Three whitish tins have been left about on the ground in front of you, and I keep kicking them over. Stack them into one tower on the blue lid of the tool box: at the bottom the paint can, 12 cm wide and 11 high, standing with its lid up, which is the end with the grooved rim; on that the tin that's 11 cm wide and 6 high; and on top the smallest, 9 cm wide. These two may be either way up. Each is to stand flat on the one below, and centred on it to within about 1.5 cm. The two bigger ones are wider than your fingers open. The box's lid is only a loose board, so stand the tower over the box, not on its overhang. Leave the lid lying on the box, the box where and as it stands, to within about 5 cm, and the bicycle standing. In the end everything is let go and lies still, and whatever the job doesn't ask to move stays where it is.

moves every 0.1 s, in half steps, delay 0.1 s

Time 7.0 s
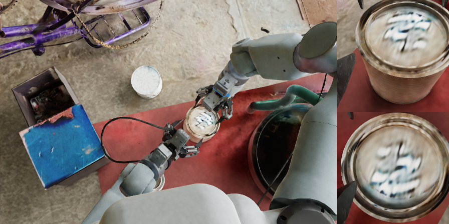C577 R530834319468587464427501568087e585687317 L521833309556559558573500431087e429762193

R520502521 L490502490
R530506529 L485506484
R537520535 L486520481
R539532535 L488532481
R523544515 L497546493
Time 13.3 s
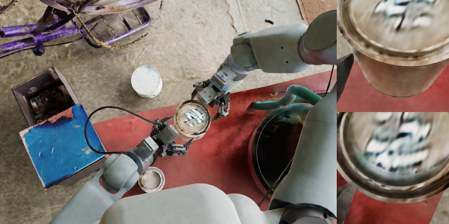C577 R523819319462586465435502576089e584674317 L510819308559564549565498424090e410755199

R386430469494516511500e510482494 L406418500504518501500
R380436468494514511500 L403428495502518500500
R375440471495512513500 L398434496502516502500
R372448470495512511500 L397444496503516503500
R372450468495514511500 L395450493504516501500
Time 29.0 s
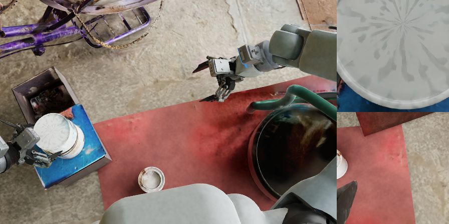C577 R519787330429568485480500598086e616668297 L417795295545579541567500426101e367675195

L475462476
L467450462
L468442452
L497454428
L530468410500502502500
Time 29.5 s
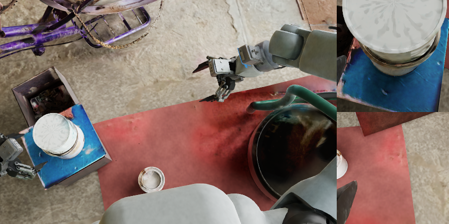C577 R519787330429568485480500598086e616668297 L410784286545579541567500426101e370663189

L568486404495514503500
L584494416495522505500e518450502
L600506438497526503500e502478519
L607516450497528505500
L611526469497528503500
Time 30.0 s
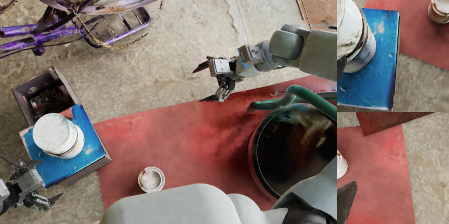C577 R519787330429568485480500598086e616668297 L427784266546583532555501416101e374652187

L613530480498528502500
L608540493498526502500
L607544499500524502500
L599552505500524502500
L594558508498524502500
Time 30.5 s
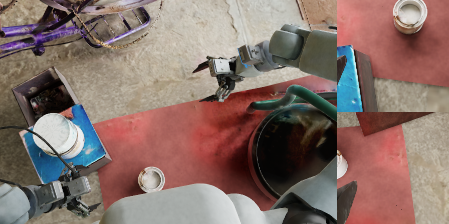C577 R519787330429568485480500598086e616668297 L454795261549585518533501406101e367674197

L584568517498524500500
L578574519500522500500
L563586522500522502500
L557592519498524502500e542628544
L535594520498518502500e542606532
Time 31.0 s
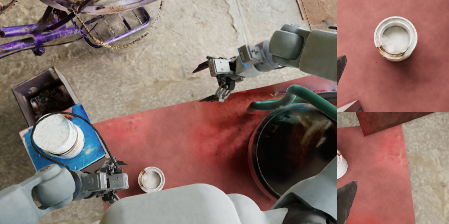C577 R519787330429568485480500598086e616668297 L475814264551586505510500400101e369709210

L523590517498512500500
L505568513500506502500
L500544508
L497520505
L500506502
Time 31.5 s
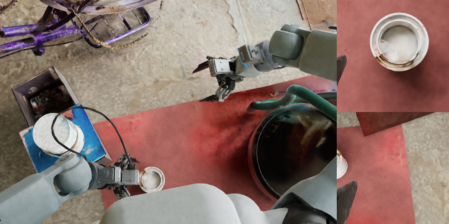C577 R519787330429568485480500598086e616668297 L479830267551586500501499400101e376725216

hold
hold
L498514502
L496526501
L494554501
L495574503
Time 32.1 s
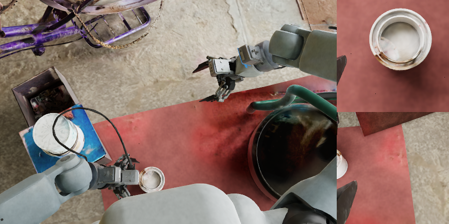C577 R519787330429568485480500598086e616668297 L479834267551586500501500400101e378727216

L496580499
L498576500
L508566500
L513558499
L520546500e531538501
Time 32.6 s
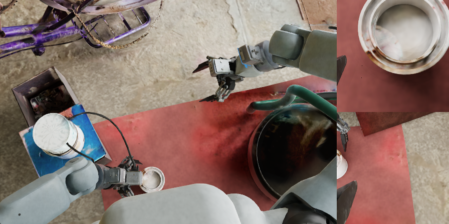C577 R519787330429568485480500598086e616668297 L481852268551586500501500400101e384736219

L523538499e531534499
L528526502
L528520504
L522512503
L515508499
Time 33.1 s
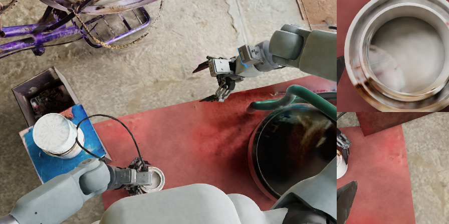C577 R519787330429568485480500598086e616668297 L488859268551586500501500400101e390743220

L504504501500500500471
L500502502500500500471
L498502502500500500479
L498500502500500500485
L498500502500500500485
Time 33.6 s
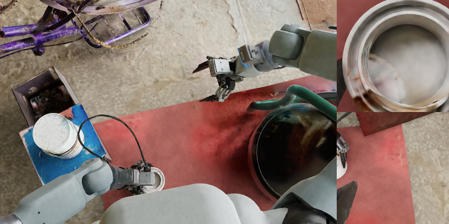C577 R519787330429568485480500598086e616668297 L489860268551586500501499400088e391743220

L498500502500500500485
L498494502
L498488502
L502466502
L505448503
L507450506
L505460505
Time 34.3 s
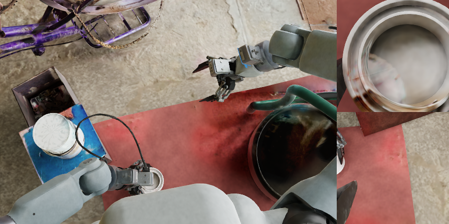C577 R519787330429568485480500598086e616668297 L488854267550586500501499400088e389741219

L503478505
L503488507
L503494505
L503496503
L502496502
L502496502
L502498502
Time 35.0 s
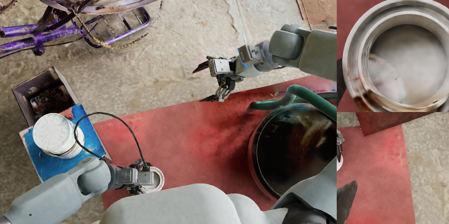C577 R519787330429568485480500598086e616668297 L489850267551586500501499400088e387739219

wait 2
L500482502
L498466502
L495432505
L492406507
L487386513500498498490
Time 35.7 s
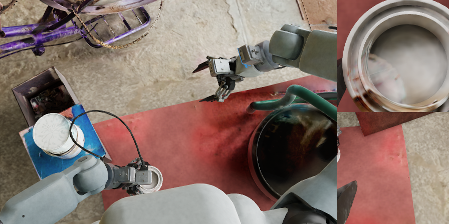C577 R519787330429568485480500598086e616668297 L487841268550586500502499400088e384735218

L484380515500496498490
L473380521502496500490e464448476
L467378521504496499490e467444472
L458382525502494498490
L449386526502494500490
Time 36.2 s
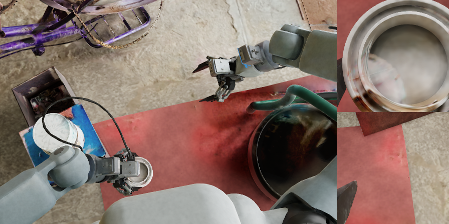C577 R519787330429568485480500598086e616668297 L479812272551586501506498400088e374721213

L439392536504494501490
L431398536504494501490
L421408542504494501490
L416412545502492500490
L405424549502490500490
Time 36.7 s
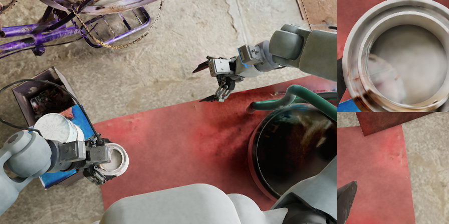C577 R519787330429568485480500598086e616668297 L462786279551586504512498401088e367700207

L399434551503490503490
L390450554502490502490
L388458555502490502490
L383480556502486502490
L388496555502484500490
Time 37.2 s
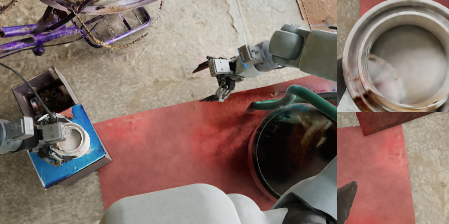C577 R519787330429568485480500598086e616668297 L437772291550586509520498402088e365686202

L414524538500488500490
L439542527500492502490
L472546508
L490538500
L498528498
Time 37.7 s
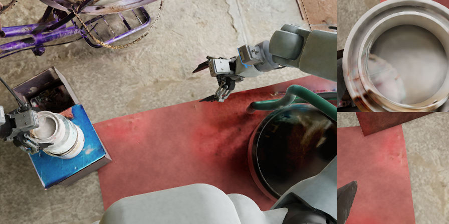C577 R519787330429568485480500598086e616668297 L421778298549586513527499404088e365688202

L500522498
L498516498e502516498
L498514498e502514498
L498508500500500500515
L498506500500500500515
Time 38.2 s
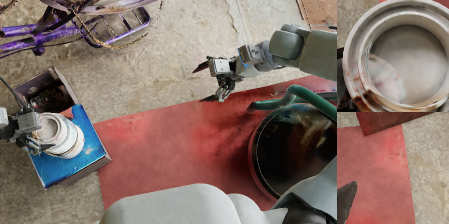C577 R519787330429568485480500598086e616668297 L421782298549586513527499404088e366690203

L498504498500500500512
L498504498
L498504498
hold
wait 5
L498496500
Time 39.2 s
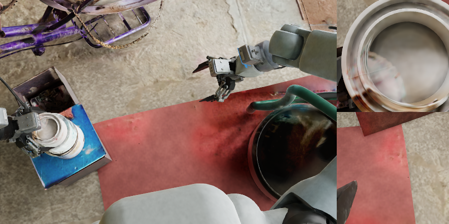C577 R519787330429568485480500598086e616668297 L421782298549586513527499404101e366690203

L495492497
L485480495
L477472493
L469460491
L466452488
L461440483
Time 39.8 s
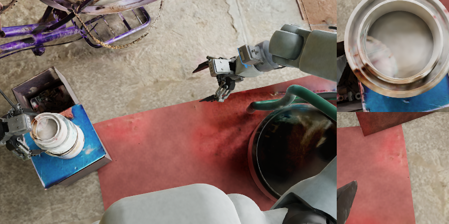C577 R519787330429568485480500598086e616668297 L416776295549586512527498404101e366683200

L462430479
L468434479
L476440480
L485458484
L492474490
